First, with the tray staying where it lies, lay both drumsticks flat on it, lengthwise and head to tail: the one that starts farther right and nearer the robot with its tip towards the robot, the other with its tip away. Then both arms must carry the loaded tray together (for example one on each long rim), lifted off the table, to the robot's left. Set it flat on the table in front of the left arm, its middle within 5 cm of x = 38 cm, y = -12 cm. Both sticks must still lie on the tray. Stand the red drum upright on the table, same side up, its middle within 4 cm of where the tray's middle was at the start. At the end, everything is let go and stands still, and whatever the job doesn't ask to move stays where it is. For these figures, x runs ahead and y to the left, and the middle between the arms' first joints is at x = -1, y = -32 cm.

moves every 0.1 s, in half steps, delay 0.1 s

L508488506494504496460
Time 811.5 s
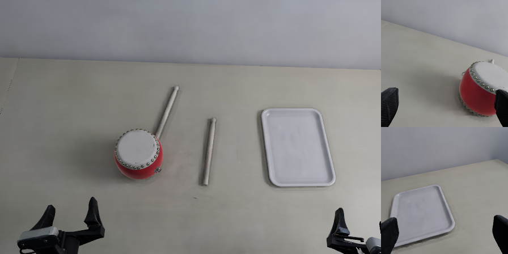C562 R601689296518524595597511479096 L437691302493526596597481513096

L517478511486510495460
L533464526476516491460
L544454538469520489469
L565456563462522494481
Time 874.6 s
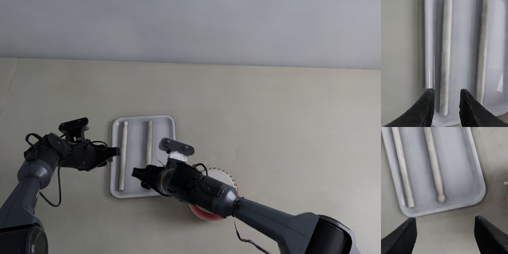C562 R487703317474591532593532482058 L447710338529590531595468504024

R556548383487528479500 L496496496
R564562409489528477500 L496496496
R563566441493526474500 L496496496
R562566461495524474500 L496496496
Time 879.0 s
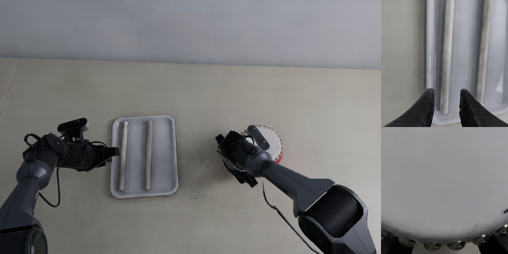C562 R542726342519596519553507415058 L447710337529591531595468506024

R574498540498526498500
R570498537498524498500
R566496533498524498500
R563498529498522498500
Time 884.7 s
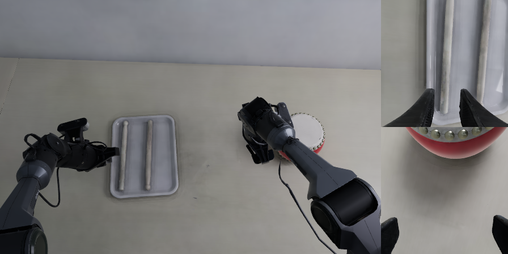C562 R551712354518596520526515405095 L447710337529591531595468506024

done
